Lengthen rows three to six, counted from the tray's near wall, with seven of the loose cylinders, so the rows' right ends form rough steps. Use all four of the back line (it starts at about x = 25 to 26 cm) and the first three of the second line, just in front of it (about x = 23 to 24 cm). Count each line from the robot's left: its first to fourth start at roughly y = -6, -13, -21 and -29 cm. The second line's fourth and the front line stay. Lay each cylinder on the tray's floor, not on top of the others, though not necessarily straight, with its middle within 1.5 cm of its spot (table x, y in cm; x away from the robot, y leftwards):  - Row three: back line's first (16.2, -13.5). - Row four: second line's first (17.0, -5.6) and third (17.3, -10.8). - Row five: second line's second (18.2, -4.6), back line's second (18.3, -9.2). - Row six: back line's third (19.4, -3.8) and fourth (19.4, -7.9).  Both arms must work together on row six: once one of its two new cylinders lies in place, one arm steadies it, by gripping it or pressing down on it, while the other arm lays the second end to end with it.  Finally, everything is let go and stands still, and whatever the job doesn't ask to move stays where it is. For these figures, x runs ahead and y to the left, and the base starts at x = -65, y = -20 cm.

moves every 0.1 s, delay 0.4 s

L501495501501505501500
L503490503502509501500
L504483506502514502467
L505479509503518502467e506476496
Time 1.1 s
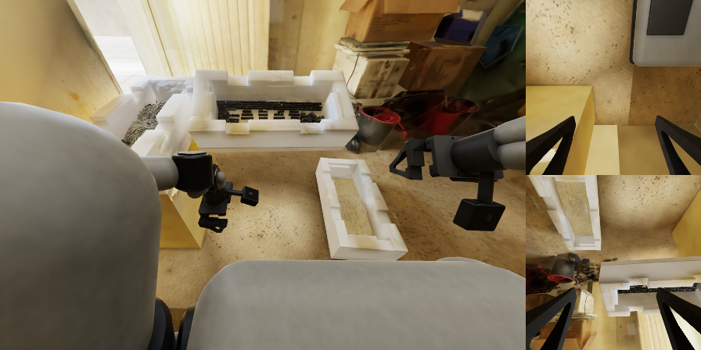C546 R573564317497583556400495501089e614561231 L465616319499600498501498400089e411527267

L506478510503519503480e507475496
L504477515504518503500
L507478515504519503500
L506481512503518503500
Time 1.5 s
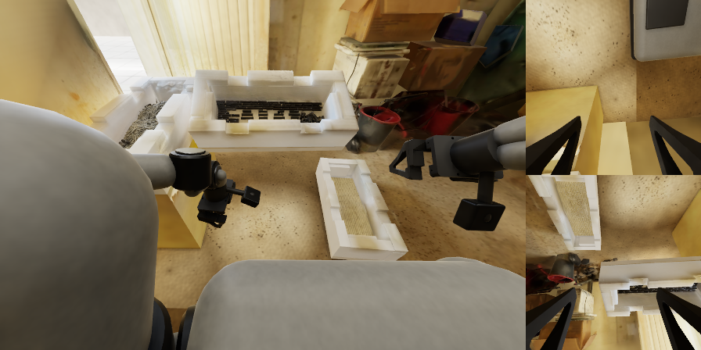C546 R573564317497583556400495501089e614561231 L466612319497600500486499401066e411523266

L505481513504518503500
L506481513504518503500e507484499
L505481515504518504500e508483500
L507480516504518504500
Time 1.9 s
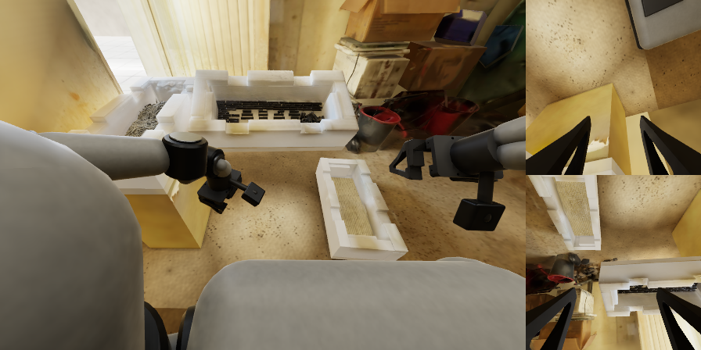C546 R573564317497583556400495501089e614561231 L469604323495600505460502408054e413516264

L511480515503519503500
L507482515503519503500
L507482516504519503500
L507482514503518503500
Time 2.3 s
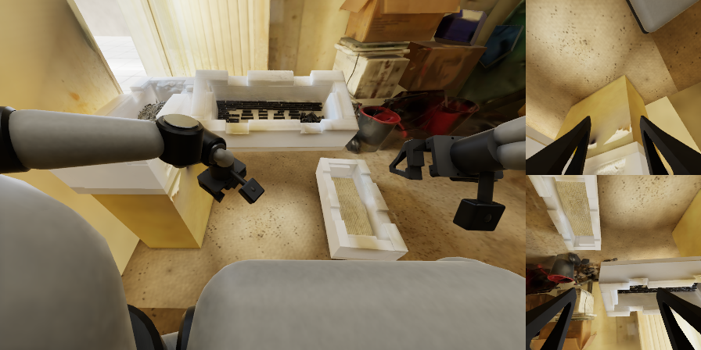C546 R573564317497583556400495501089e614561231 L470597327492599511439504421054e415511263

L508482515503518504500
L508482515504518504500
L508482514503519503500e506493507
L508482514503519503500
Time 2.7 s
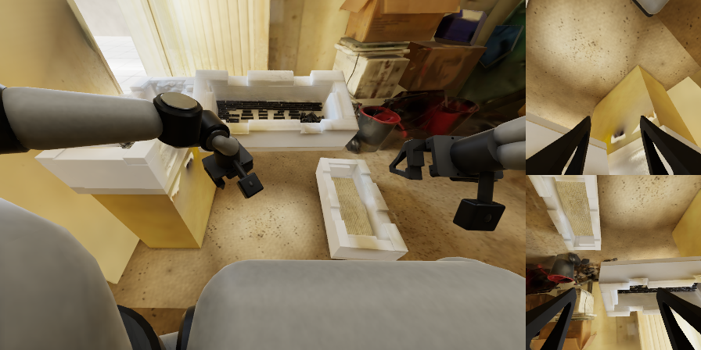C546 R573564317497583556400495501089e614561231 L474591332492598517420504440054e416509264

L509480516504519503500
L512481515504519502500
L511482515504519502500
L510482514504519502500
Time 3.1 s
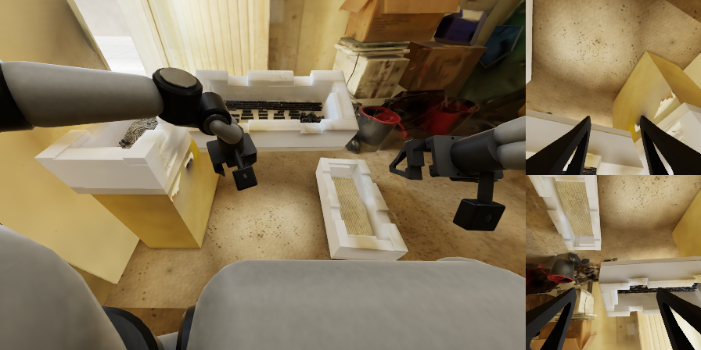C546 R573564317497583556400495501089e614561231 L476584337492597522407501463054e417507267

L507488509502511501500
L504494504501504500500
L503498501
L503498501
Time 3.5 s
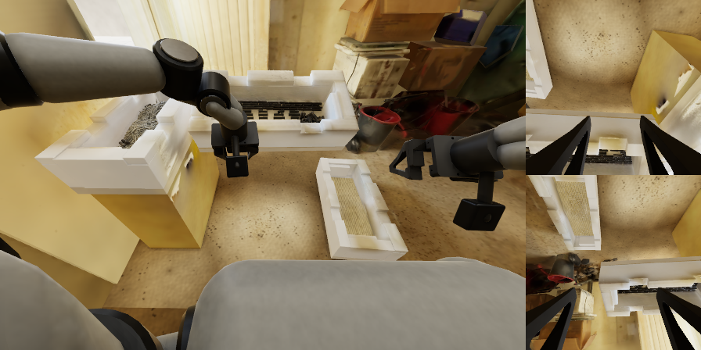C546 R573564317497583556400495501089e614561231 L479578342495596528401498489054e419506270

L503498501
L503498501
L502498501
hold
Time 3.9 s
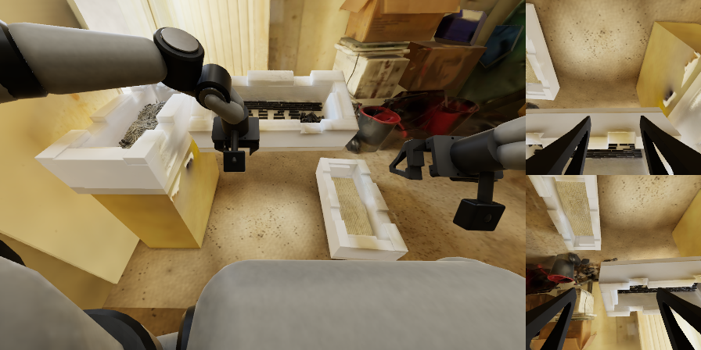C546 R573564317497583556400495501089e614561231 L479576344496596529400497495054e420506271

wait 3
B505500500
B510500500
B514500500
B518501500
B519501500
B519501500
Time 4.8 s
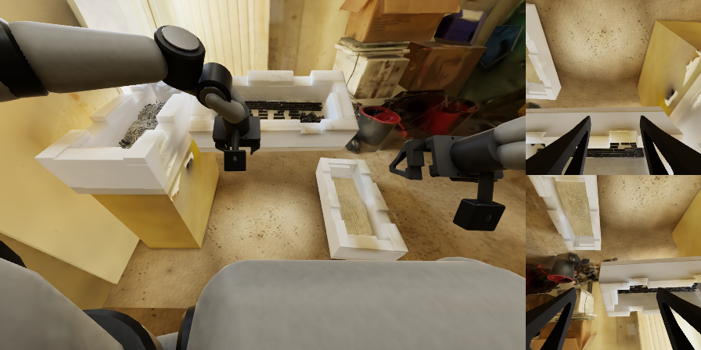C546 R573564317497583556400495501089e614561232 L480575344496595529400498496054e420506272

B519501500
B519501500
B519501500
B519501500
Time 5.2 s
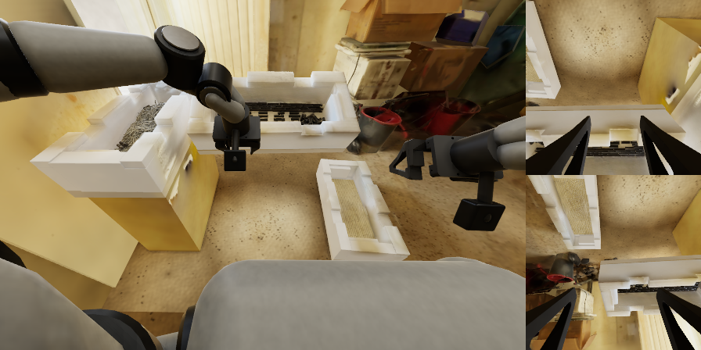C546 R575564321497583556400495501089e616561235 L483576349496595529400498496054e422506276

B519502500
B519502500
B519502500
B519502500
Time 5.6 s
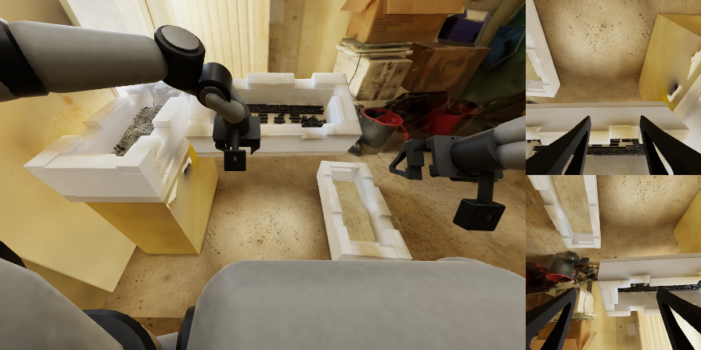C546 R577562319497583556400495502089e617559233 L485573347497595530400498496054e424504275

B519502500
B520502500
B520502500
B520502500
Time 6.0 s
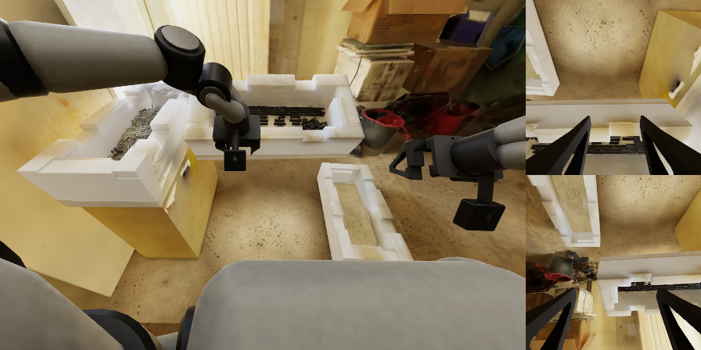C546 R578565316498583556400495503089e618561229 L486576344497595530400498497054e425507273

B519502500
B519502500
B519502500
B519502500
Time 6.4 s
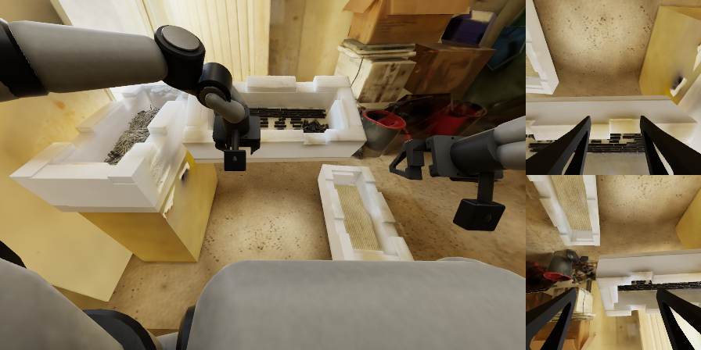C546 R577565317497583556400495502089e617562231 L484576345497595530400498497054e424507273

B519502500
B519502500
B519502500
B519502500
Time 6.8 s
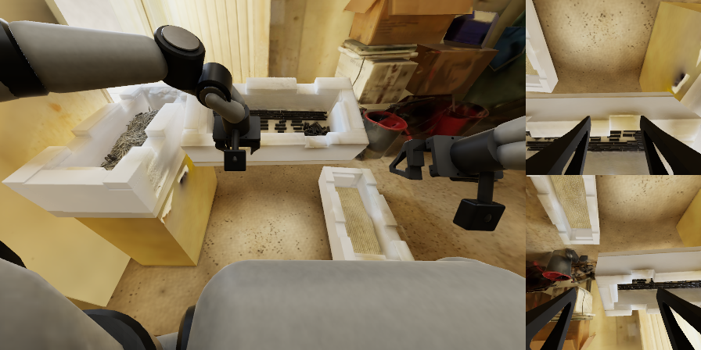C546 R578569314497583556400495501089e619566228 L486581341497595530400498496054e425511269

B519502500
B519502500
B519502500
B519502500
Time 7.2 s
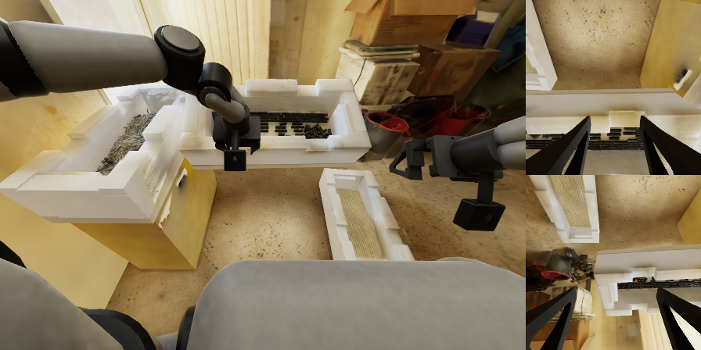C546 R579566318496583556400495500089e620563232 L486578344496595529400498495054e426508271

B519502500
B519502500
B519502500
B520502500
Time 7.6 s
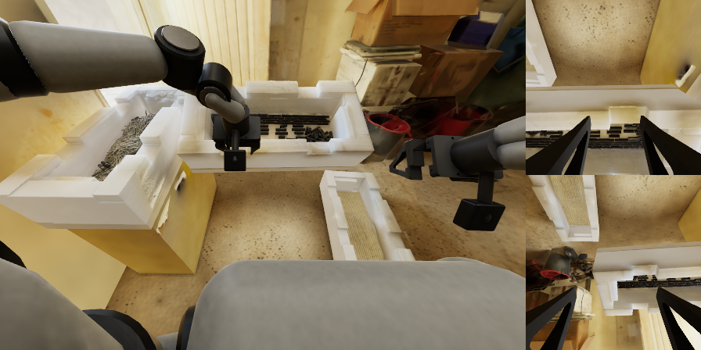C546 R578565314497583556400495501089e619562228 L485577341496595529400498496054e425507268

B520503500
B520503500
B519502500
B519502500
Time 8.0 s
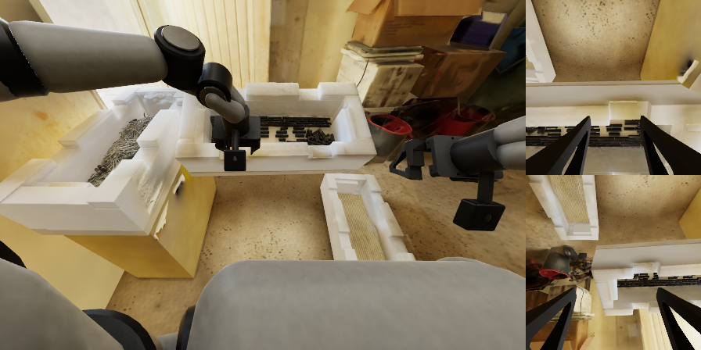C546 R575561321497583556400495501089e616558235 L482572349497595530400498496054e422503276

B519502500
B519502500
B519502500
B519502500
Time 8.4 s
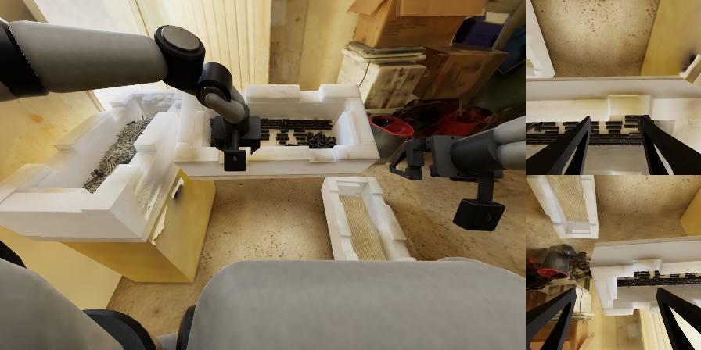C546 R577565321497583556400495502089e617562234 L485577349497595530400498497054e424507277

B519502500
B519502500
B519502500
B519502500
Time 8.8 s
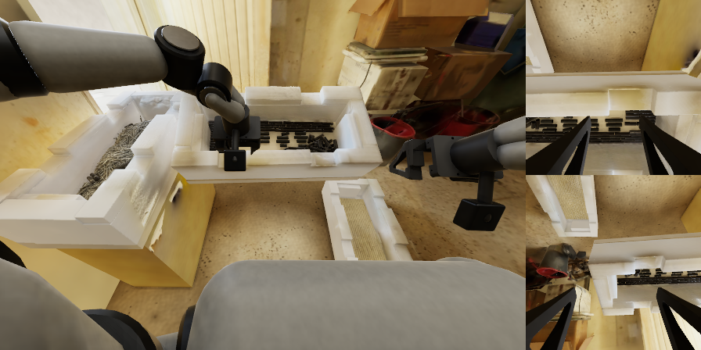C546 R577565317497583556400495501089e618562231 L485576344496595529400498496054e425507271

B519502500
B519502500
B520502500
B520502500
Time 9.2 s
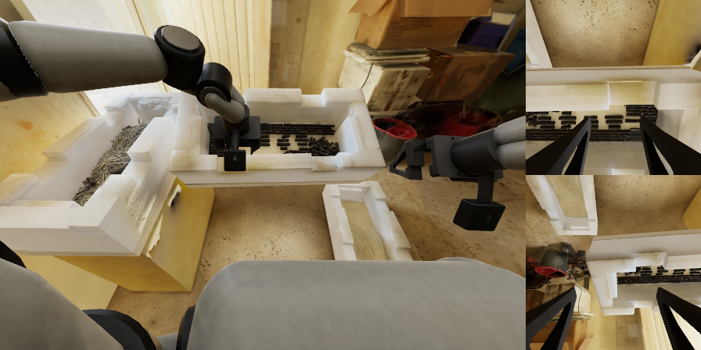C546 R580564319497583556400495501089e621561233 L487575346496595529400498496054e427506274

B520502500
B519502500
B519502500
B519502500
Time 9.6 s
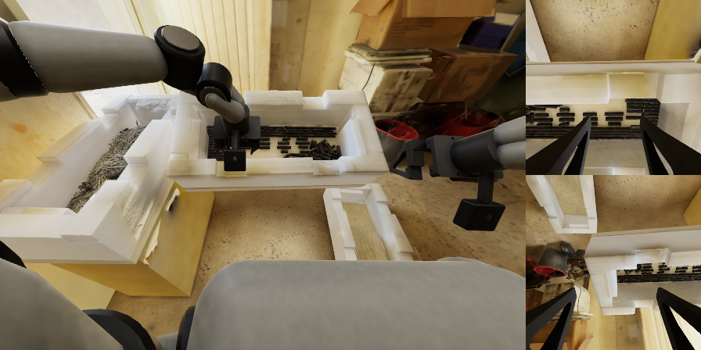C546 R578562319497583556400495501089e619559233 L485573346496595529400498496054e425504273

B519502500
B519502500
B519502500
B519503500
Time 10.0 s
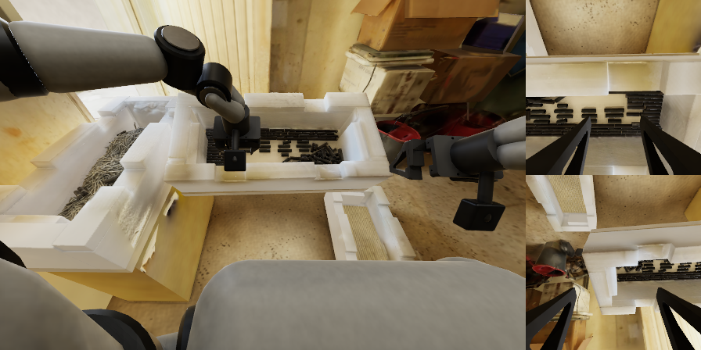C546 R578566316497583556400495501089e618562230 L485577343497595530400498496054e425508271

B519503500
B519502500
B519502500
B519502500
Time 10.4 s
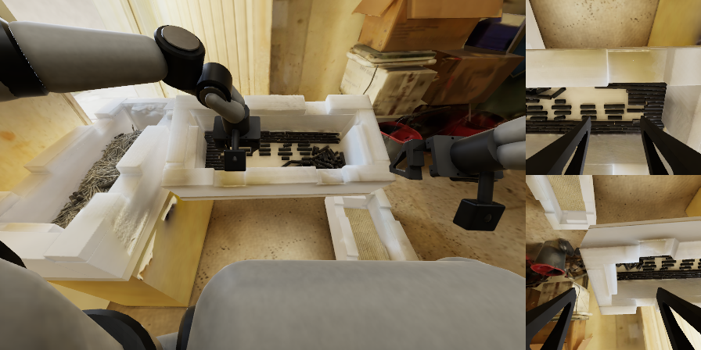C546 R577565318497583556400495502089e617561232 L485576347497595530400498497054e424507275

B519502500
B519502500
B519502500
B520502500
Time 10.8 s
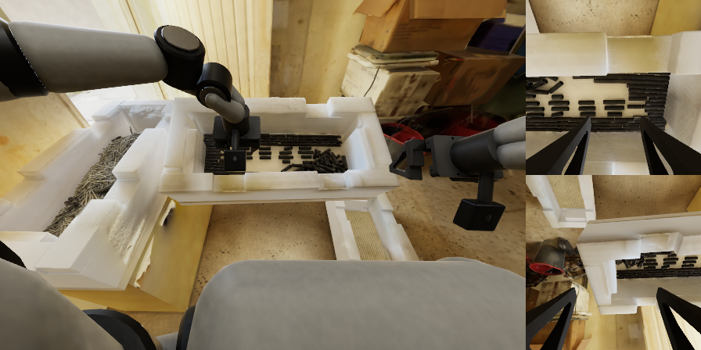C546 R577565316498583556400495504089e615562229 L485577346497595530400498499054e422508275

B520502500
B520502500
B519502500
B519502500
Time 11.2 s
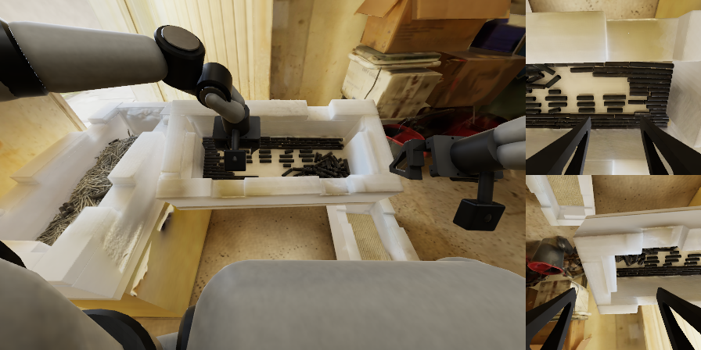C546 R578563316497583556400495502089e618559229 L486574344497595530400498497054e425505272

B519502500
B519502500
B519502500
B519502500
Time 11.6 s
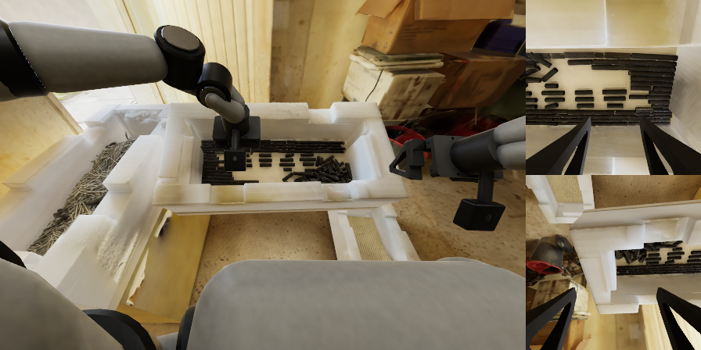C546 R578564317497583556400495502089e618561231 L485576345497595530400498496054e425506273

B519502500
B519502500
B519502500
B519502500
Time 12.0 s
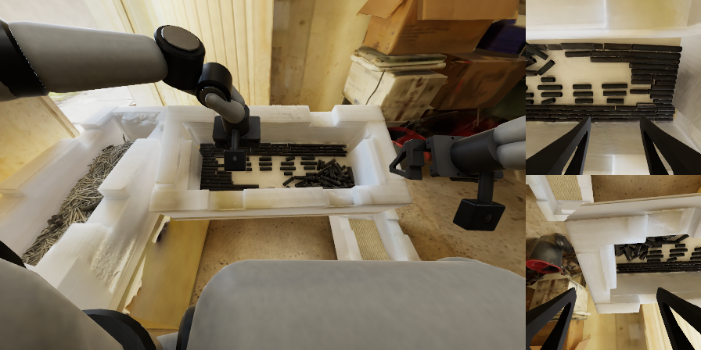C546 R576565316497583556400495502089e616562230 L484576345497595530400498497054e423507273

B519502500
B519503500
B519503500
B515502500
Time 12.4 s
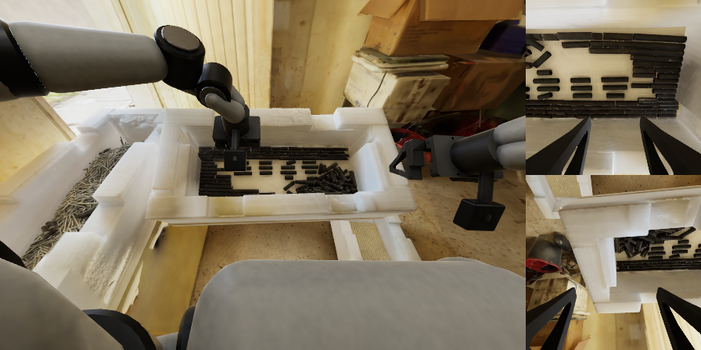C546 R579563317497583556400495502089e620560230 L487574345497595530400498497054e426505272

B510502500
B505501500
hold
hold
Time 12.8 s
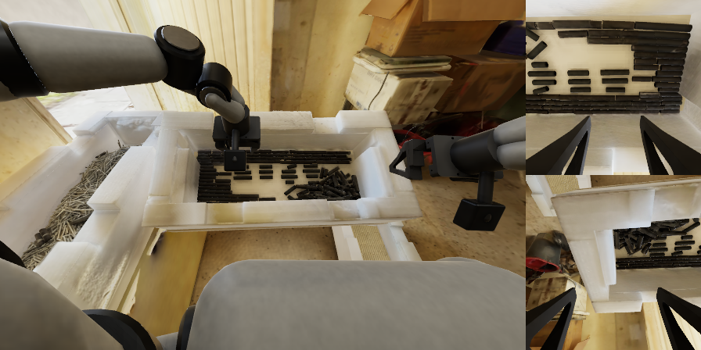C546 R577562318497583556400495501089e617558232 L484573346497595530400498496054e424504273

hold
L499509505
L498518509
L498528512
